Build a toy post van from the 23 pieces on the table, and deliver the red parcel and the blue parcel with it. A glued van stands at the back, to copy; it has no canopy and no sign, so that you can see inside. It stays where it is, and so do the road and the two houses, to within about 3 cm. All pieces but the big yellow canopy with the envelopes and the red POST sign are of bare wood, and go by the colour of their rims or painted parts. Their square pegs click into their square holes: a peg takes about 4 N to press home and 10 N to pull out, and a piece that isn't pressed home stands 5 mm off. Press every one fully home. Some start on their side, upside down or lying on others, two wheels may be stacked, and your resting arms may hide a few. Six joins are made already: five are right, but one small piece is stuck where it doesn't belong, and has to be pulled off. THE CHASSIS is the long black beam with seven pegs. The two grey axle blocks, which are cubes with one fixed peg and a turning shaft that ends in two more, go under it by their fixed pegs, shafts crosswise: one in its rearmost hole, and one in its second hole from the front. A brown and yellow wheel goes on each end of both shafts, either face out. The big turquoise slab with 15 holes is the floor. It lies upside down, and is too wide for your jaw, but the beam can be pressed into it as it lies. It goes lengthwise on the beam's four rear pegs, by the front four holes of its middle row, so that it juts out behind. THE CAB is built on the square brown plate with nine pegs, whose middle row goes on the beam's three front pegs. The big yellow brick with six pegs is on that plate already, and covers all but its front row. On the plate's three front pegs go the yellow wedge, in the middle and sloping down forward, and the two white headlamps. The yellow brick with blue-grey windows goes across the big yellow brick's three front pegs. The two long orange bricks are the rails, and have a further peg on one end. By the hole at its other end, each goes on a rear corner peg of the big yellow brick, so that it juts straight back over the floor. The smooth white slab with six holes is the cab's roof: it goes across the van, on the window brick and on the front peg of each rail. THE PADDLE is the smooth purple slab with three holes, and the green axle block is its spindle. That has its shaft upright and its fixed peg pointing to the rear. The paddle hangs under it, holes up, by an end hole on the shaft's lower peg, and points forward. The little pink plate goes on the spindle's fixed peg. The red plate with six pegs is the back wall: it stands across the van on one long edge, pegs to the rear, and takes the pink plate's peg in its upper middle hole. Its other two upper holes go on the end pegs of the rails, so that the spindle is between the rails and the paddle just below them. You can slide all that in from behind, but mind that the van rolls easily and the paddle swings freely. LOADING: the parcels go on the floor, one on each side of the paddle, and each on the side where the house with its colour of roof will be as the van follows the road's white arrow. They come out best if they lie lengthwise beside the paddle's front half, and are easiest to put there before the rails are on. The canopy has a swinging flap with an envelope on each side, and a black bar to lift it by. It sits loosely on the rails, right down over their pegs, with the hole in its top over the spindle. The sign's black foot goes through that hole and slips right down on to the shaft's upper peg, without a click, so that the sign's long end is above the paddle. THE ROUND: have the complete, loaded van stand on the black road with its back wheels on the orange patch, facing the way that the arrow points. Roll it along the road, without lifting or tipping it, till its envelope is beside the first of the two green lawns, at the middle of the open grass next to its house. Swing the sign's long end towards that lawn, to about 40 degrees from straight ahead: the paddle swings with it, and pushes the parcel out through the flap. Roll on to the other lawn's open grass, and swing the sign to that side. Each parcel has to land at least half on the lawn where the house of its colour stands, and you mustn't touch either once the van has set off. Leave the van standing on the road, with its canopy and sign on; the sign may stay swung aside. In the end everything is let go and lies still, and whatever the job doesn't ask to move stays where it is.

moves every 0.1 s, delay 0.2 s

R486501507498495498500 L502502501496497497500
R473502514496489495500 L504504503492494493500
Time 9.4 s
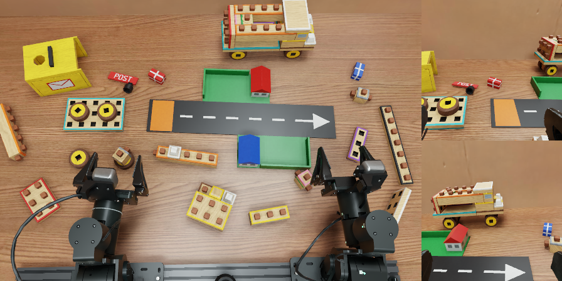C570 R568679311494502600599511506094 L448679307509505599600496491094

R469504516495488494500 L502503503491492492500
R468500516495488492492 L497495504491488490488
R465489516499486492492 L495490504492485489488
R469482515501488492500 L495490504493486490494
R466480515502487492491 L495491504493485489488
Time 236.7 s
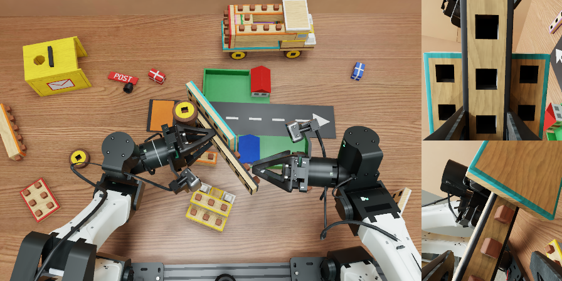C570 R518665296401512511516591538060 L500668313596499529505599488031

R499486497490496504500 L507483487506507498490
R499487497484496504500 L505483488505505498490
R499486498479496505500 L504482489506505498490
R499485497476496505500 L503482489506504498490
R499486497475496505500 L503483489506504498490
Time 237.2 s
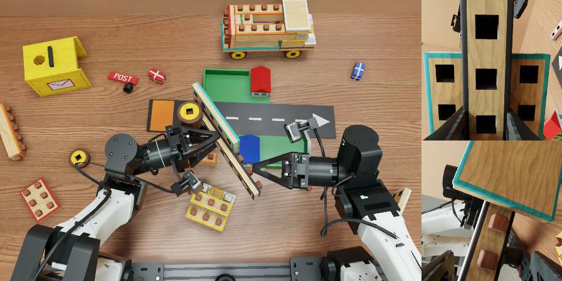C570 R517665296401511509513597522060 L501668312597497526506599489031

R499485497474496506500 L503482490506504498490
R499486497482496505500 L502483491506503498490
R499488496488497504500 L501486493505502499490
R499490496494497502500 L500491496504501499490
R500492496497497502500 L500495499
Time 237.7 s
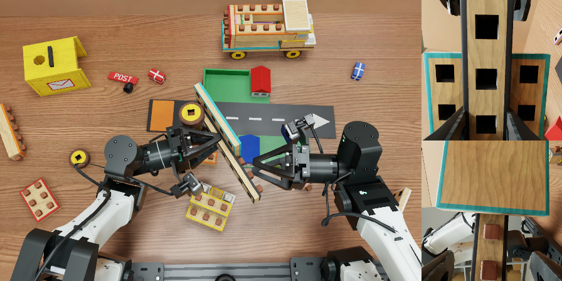C570 R517664296401509506508600497060 L502665310597495523507599492031

R500492496499497502500
R500491496500497502500
R500492497500497501500
R500493498
R500494500503499501500
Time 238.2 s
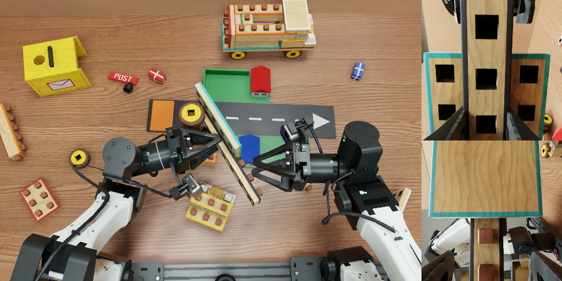C570 R517663295400508504507599491060 L502664309597494522507600494031

R500496501503500500500
hold
hold
hold
hold
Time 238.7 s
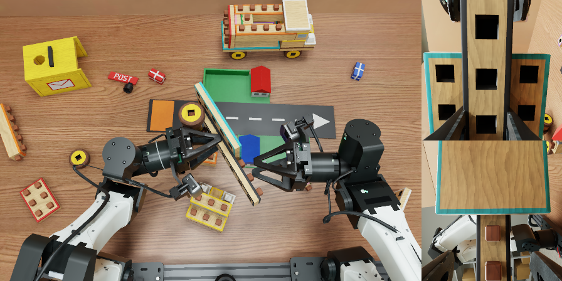C570 R517662295400507503507599493060 L502664309597494522507600494031

hold
hold
R492501500501500500500
R485502500
R485505499
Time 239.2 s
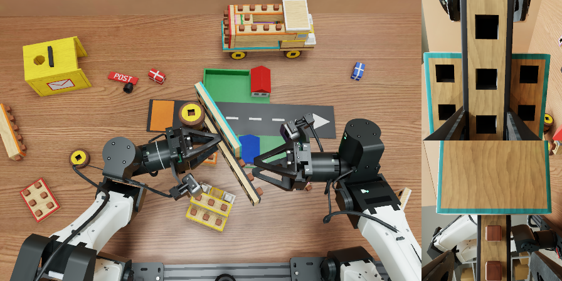C570 R516660295400506503506600500060 L502664309597494522507600494031

R485513499491501498500
R487516500491501498500
R487517500492501498500
R488517500492502498500
R490517499492502498500
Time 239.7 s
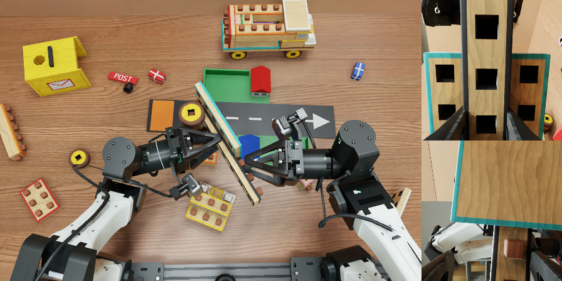C570 R512658295400506502506600502060 L502664309597494522507600494031

R490516499492501498500
R490516499492501498500
R490515499493501498500
R493514499494501499500
R496514499494501499500
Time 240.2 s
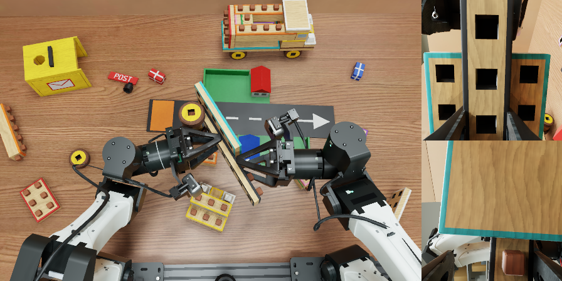C570 R508659295400507502507600500060 L502664309597494522507600494031

R497515498493501498500
R497515498493501498500
R497515497493501498500
R497514497494500498500
R498511498495500499500
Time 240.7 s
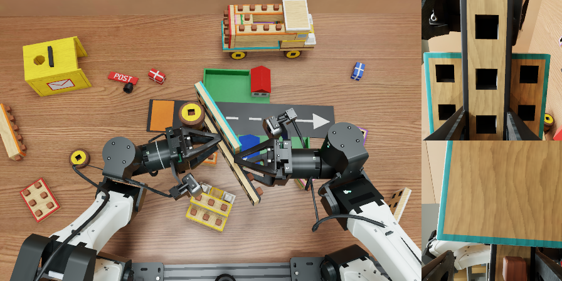C570 R508660296400507503507600500060 L502664309597494522507600494031

R499507499496500499500
R500505499
hold
hold
hold
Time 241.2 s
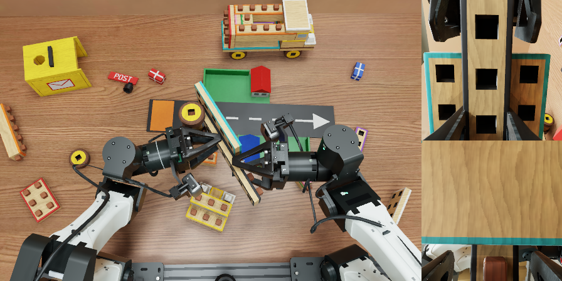C570 R507662295400508503508600495060 L502664309597494522507600494031

hold
R500500500500500500460
R500500500500500500460
R500500500500500500478
R500500500500500500487
R500500500500500500487
R500500500500500500487
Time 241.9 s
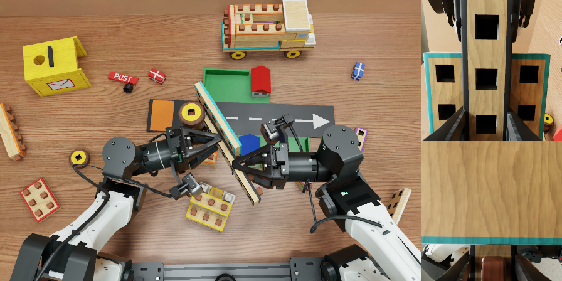C570 R507662295400508503508600495031 L502664309597494522507600494031

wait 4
L500501500500500500524
L500500500500500500524
L500501500499500500515
R500494500504499501490
R500494500504499501490
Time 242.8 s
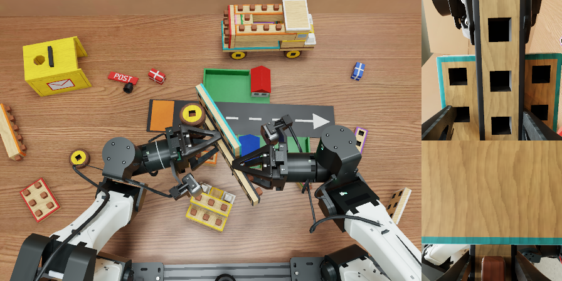C570 R507664295400509503509599491031 L502663309597494522508600495053

R500494500504500501490
R500494500504500501490 L498502499
R500494500503500501490 L495502499
R500495500503500501490 L490502498
R500495500503500501490 L486503496
R500496499 L474504491
R500497499 L464506486
R500498499 L465511485490498500500
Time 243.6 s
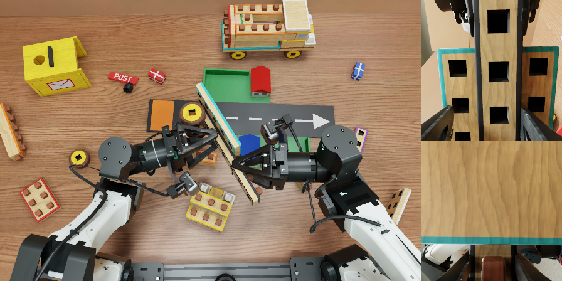C570 R507664295400509503508599493031 L498663310597493523508600497053

L473515485482496499500
L477516486479493497500
L477515490479491496500
L475518493477489495500
L474518494477488495500
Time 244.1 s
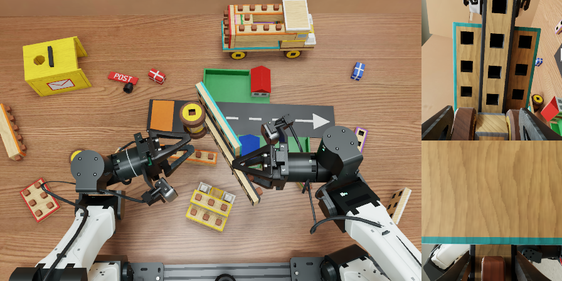C570 R507663295400508504508600494031 L486665308594496534511598483053

L473519494477488495506
L473519495478487495506
L473521495479487496505
L474521495480488496500
L474520496483488497500
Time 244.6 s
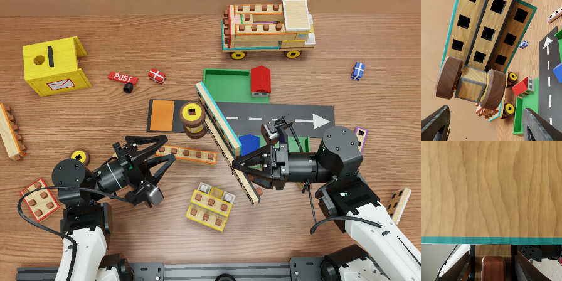C570 R507663295400508504508600494031 L474671307586505551522587455060

L473518498485488497500
L473514499487489498500
L473511501488489499500
L473510501489489500500
L473512502488489500500
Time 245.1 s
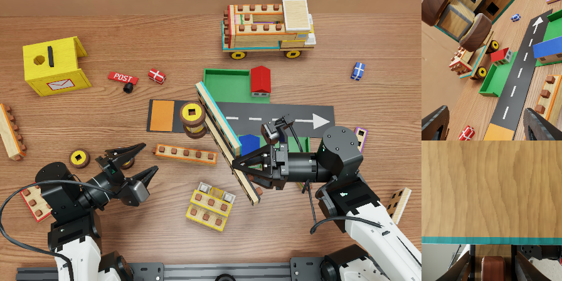C570 R507663295400508504508600494031 L463680306576518563538566435060

L473515504488489501500
L473517505487488501500
L473518504486488501500
L473519504484487500500
L474520505484487500500
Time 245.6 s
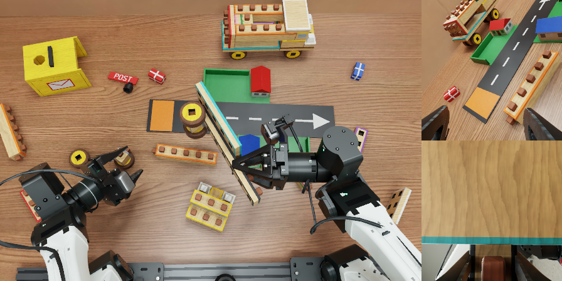C570 R507663295400508504508600494031 L453688307566532569551548429060

L475521504483487499500
L477523504481486497500
L478524504481485497500
L480525505480484496500
L480525505480484496500
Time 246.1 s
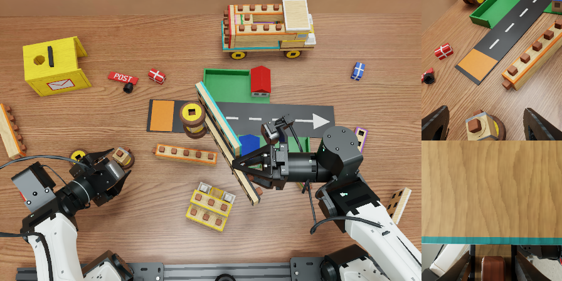C570 R507663295400508504508600494031 L445697309555548568563530428060

L485516504485488497500
L488514504487488497500
L491513505488489497500
L492515505488490496500
L494510504491493497500
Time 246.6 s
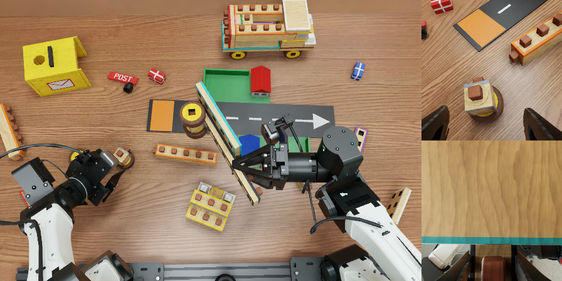C570 R507663295400508504508600494031 L439704310546561565575514435060

L496508504493494498500
L497506504494494498500
L498508504494494498500
L497508504494494498500
L497508504493494498500
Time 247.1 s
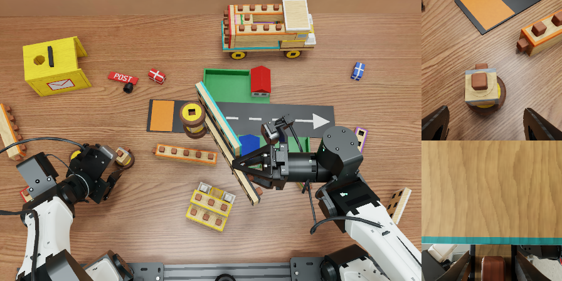C570 R507663295400508504508600494031 L438709311542567561580505440060

L497507504493494497500
L498504504496496498500
L499501503498498499500
L500499502
L500499502
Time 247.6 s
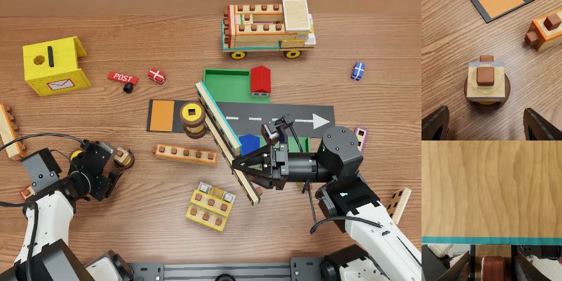C570 R507663295400508504508600494031 L437712312539571558583499444060

hold
L501499502
L501499502
L501499502
L500499501
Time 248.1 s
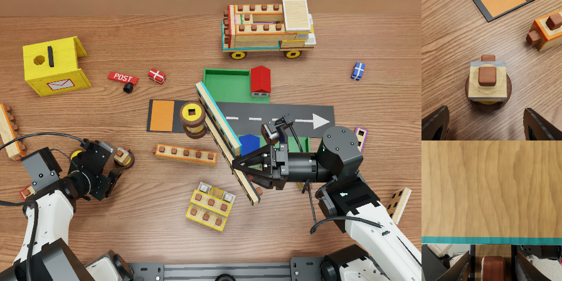C570 R507663295400508504508600494031 L437712312539572558583499445060

hold
hold
L505503504501500499500
L508507507502500498500
L510509504
L511514498497500496500
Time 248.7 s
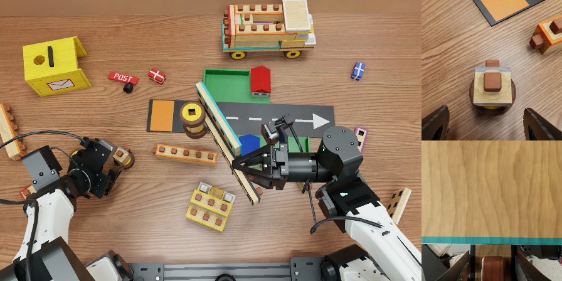C570 R507663295400508504508600494031 L437711316538570561583503444060

L511516495496500497500
L511518494495499497500
L510518493495499497500
L507516492495499498500
L506516492495499498500
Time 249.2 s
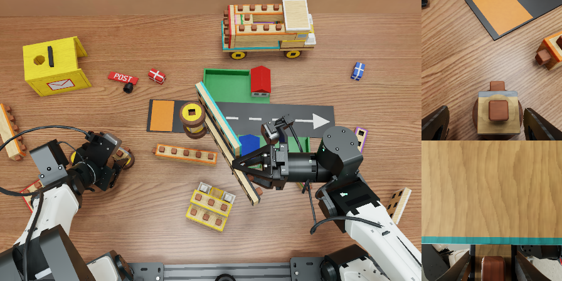C570 R507663295400508504508600494031 L439713319540568562582503443060

L506516493495499499500
L506516494495499499500
L505515492495498499500
L503513490495498499500
L503512489495498500500
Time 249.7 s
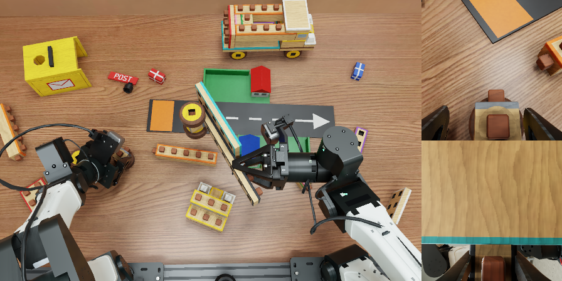C570 R507663295400508504508600494031 L440715321541568561582502443060

L503512489495499500500
L503512489495499500500
L503511489496499500500
L502509490497499500500
L501505494
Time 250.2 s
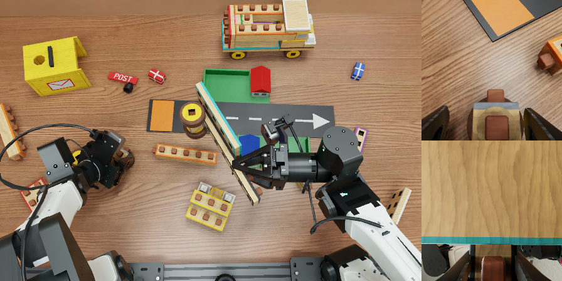C570 R507663295400508504508600494031 L441717319540569560583500444060

L500501498
hold
hold
hold
hold
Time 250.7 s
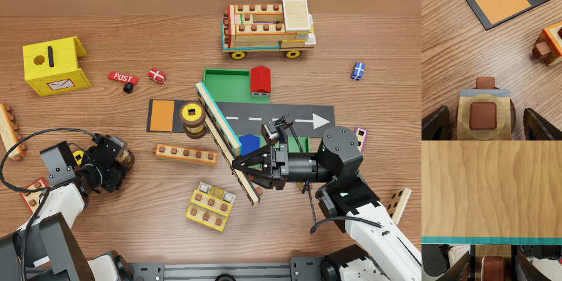C570 R507663295400508504508600494031 L441718318540570559583499445060

L500499501500500500460
L500499501500500500460
L500498501500500500477
L500499501500500500487
L500498501501501500488
L500498501500501500488
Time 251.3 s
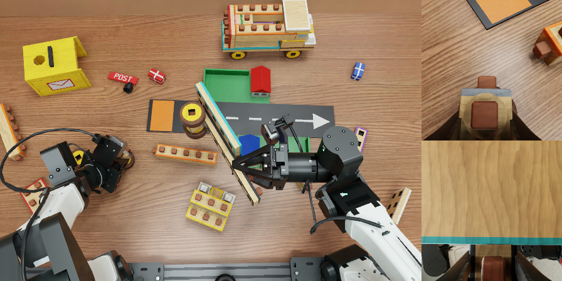C570 R507663295400508504508600494031 L441718318540570559583499445030

hold
L500498501
L500498502
L500498502
L500498502
L500498502
L500498502
L500499502
L499499502
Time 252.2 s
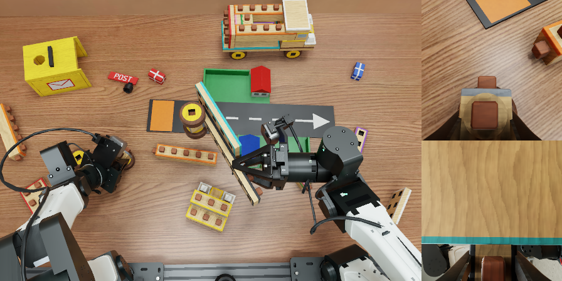C570 R507663295400508504508600494031 L441718317540571558583498445030

L499499502
hold
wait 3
R500499500 L500493502
R500499501500499500490 L500486503
L506477500501502499490
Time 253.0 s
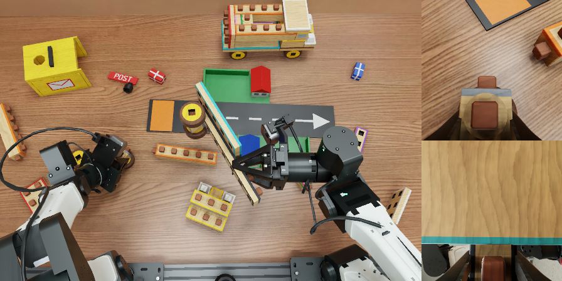C570 R507663295400508504508600494031 L441717318540571558583499444030

L511469497502505499490
L518465492503507499490
L523464489503508499490
L526464486503508499490
L517475492503506500490
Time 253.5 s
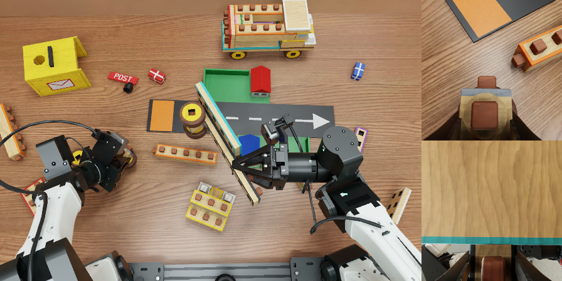C570 R507663295400508503508600495031 L446707315545571554579495439030

R500498501 L517477490503505500490
R500498501 L521477485501505499490
R500497502 L527472481502506499490
R500497502 L518477489502503499490
R500497501 L518479488501502499490
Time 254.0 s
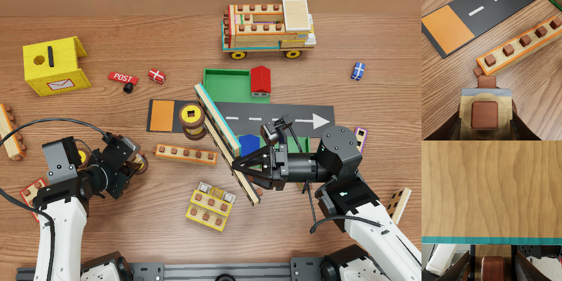C570 R507663295400508502508599494031 L455697308551570550573496431030

R500497500 L522480484499502498490
L526475480499503498490
L516481488
L516483488499500500490
L520484484498500500490
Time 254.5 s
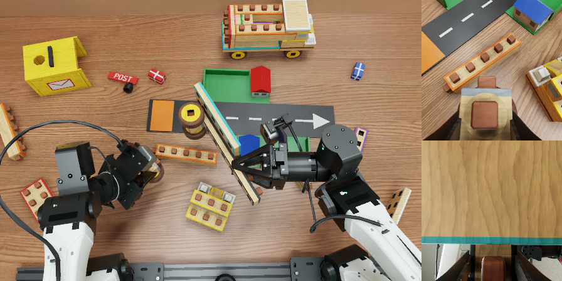C570 R507663295400508502508600494031 L466687301557567547566496425030

L525479480498501500490
L515483488
L515485489498497500490
L518485487497498500490
L524482483497499499490
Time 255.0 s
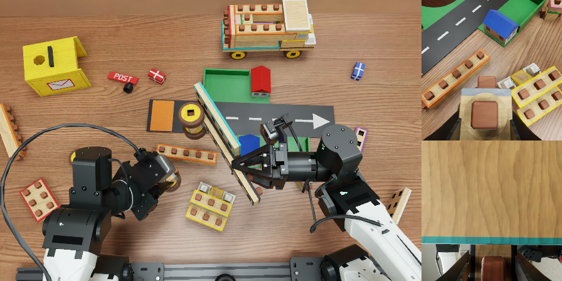C570 R507663295400508502508600494031 L477679293562567542559496419030

L514486490498497500490
L514487491498496500490
L519485490498497500490
L523483489498498500490
L516486495498495500490
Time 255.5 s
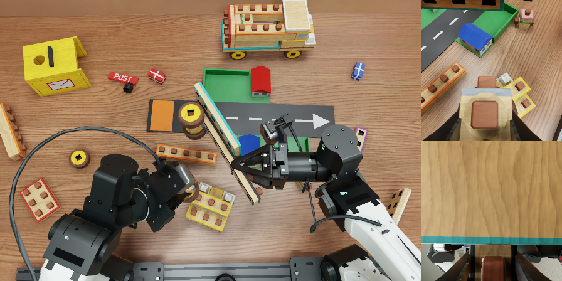C570 R507663295400508502508600494031 L487673286566566536552494414030

L513490501498495500490
L512492504499495500490
L513490504500497500490
L511491504501497500490
L509491505501497500490
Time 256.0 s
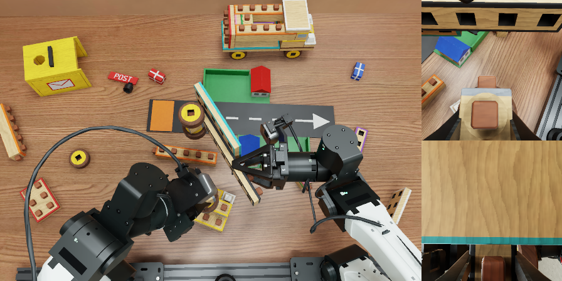C570 R507663295400508502508600495031 L495668282569566531547492412030

L507493505501496500490
L506494506501496500490
L506494505502497500490
L506494506502497500490
L506493505502497499490
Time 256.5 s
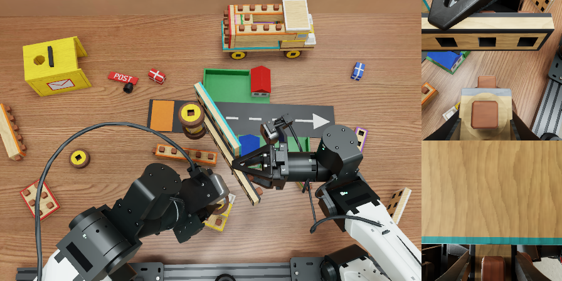C570 R507663295400508502508600495031 L500666281569566529545491411030

L503494506502496499490
L501496506501496500490
L499497507501496500490
L499497506502496500490
L498497506502496500490
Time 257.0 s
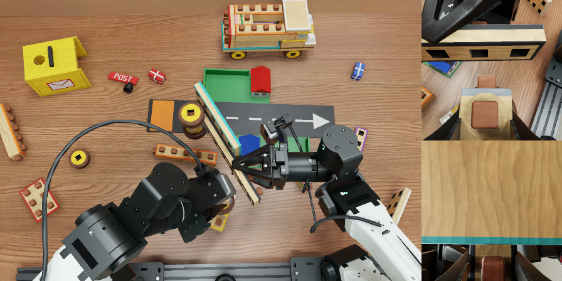C570 R507663295400508502508600495031 L502665281570566528545491411030

L498497506502496500490
L498497505501497500490
L499498503
L500499502
hold
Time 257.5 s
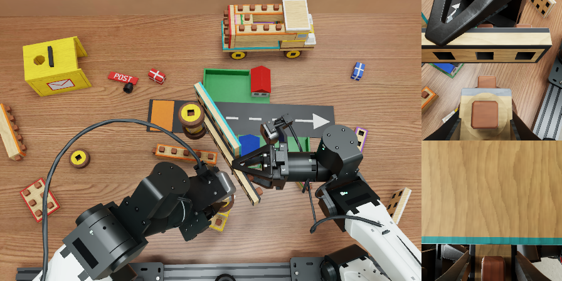C570 R507663295400508502508600495031 L502664282569566530547492412030

hold
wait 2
L502500502
L505499504
L505499504500499500490
L504499503
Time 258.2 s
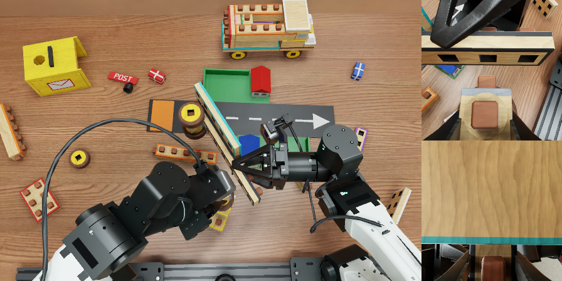C570 R507663295400508502508600495031 L502664283569566531547492412030

L503501502
L502500501
hold
hold
hold
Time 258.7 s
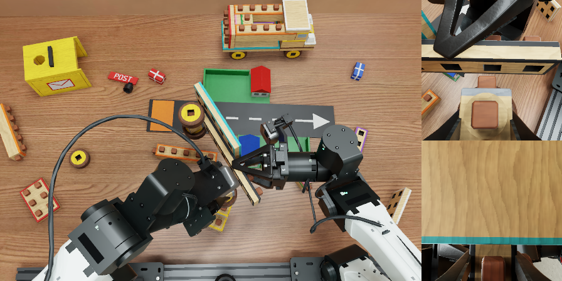C570 R507663295400508502508600495031 L503664284568566532549492413030

L502499499499501499490
L503500498
L503500498
L503500498
L502501499
L502500499
hold
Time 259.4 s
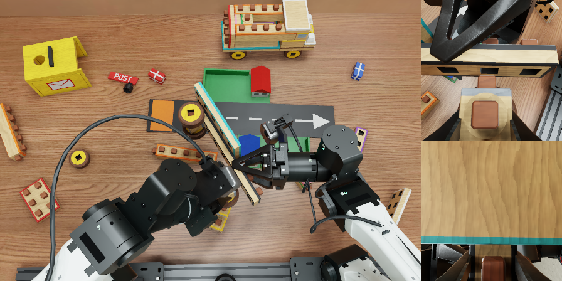C570 R507663295400508502508600495031 L504664284569566531548491413031

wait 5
L501500500
L502500501
L503500501
L502500501
L502500501
L502500501
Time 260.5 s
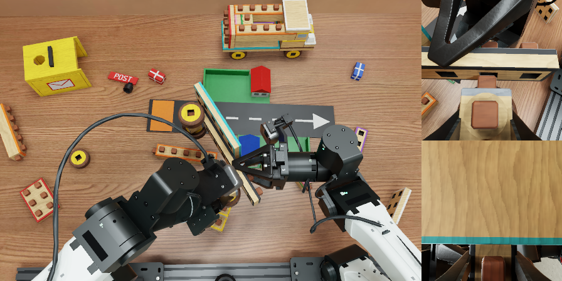C570 R507663295400508502508600495031 L505664284569566531548491413031

L503499501
L503498500
L503497501
L502497502501500499490
L502497501
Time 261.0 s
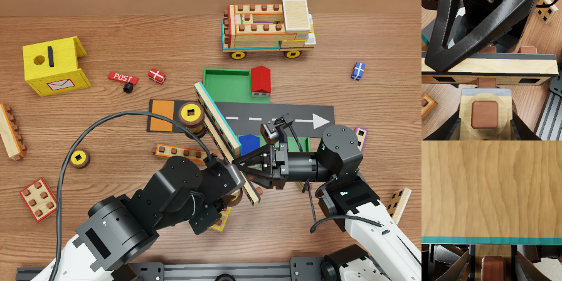C570 R507663295400508503508600495031 L506664284569566531548491413031

L501498501
L500498501
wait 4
R499501498499498500490 L505496503
R498501495499497500490 L509495506501501499490
R498502495499497500490 L508495506
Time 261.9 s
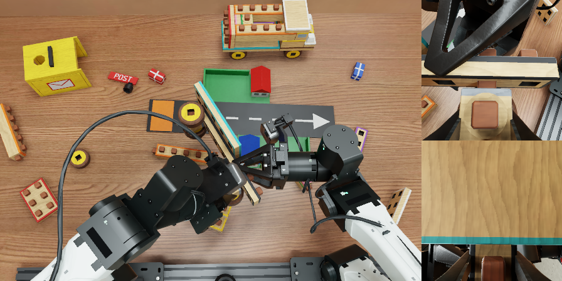C570 R507662295400508503508600495031 L506664285569565531548491413031

R497502492499496500490 L509492505502502498490
R496502489499494500490 L508490505503502496490
R496502489498494500490 L507490504503501497490
R496502489498494500490 L507491504502501497490
R496502489498494500490 L507491504502501496490
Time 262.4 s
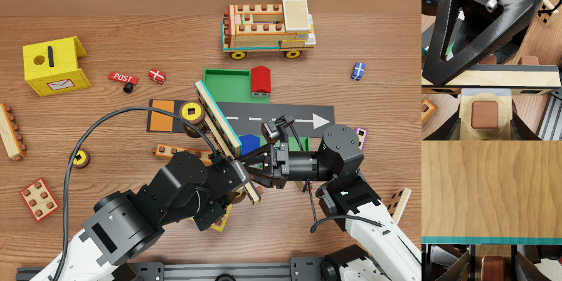C570 R507662295400508503508600495031 L508664286569566530547491412031

R497501492498495500490 L505493503501500497490
R498501494499497500490 L503495501501500498490
R498501495499497500490 L503495501500500499490
R499501497499498500490 L501498500
R499501499499499500490 L500499499499500500490
R499501500 L499500499
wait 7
